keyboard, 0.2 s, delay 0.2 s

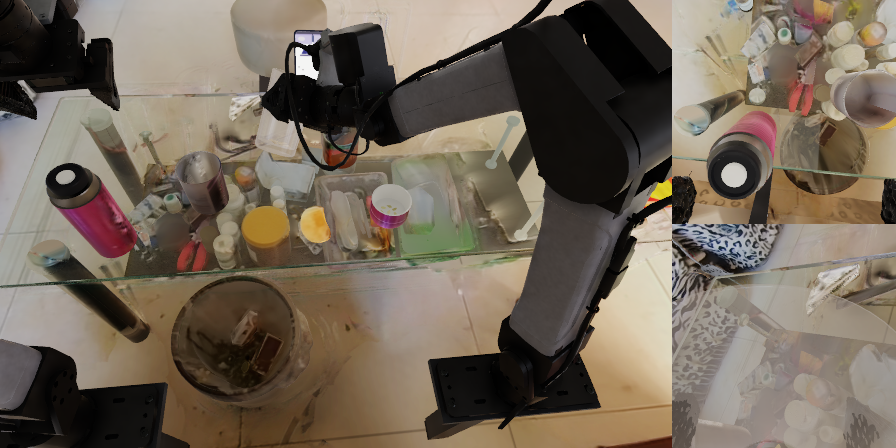R -70 438 529, -71 46 53, 69 61 40, 71. L -302 321 383, -5 96 26, 98 0 18, 93. Camera 572, 3 83 56, 100 -3 0

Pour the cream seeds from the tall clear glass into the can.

R> d10 s6 k7 j3 x41
